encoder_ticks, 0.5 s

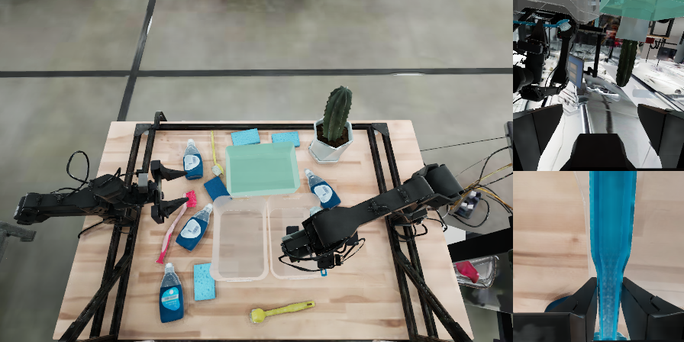R joints 21 107 87 -79 6 -71, -89 -161 126, 15 -11 -98, -2 99 -11, 14. L joints 2 1 1 -1 -9 -7, 37 223 201, 19 -98 2, 97 19 -13, 80. Camera -255 13 928, 42 1 -91, 0 -100 -1
2282,3265,3033,1145,2112,1244,14,2070,2059,2055,2039,1946,1970,80

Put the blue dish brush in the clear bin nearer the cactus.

2231,3412,3009,1242,2128,1196,0,2070,2059,2055,2039,1946,1970,80
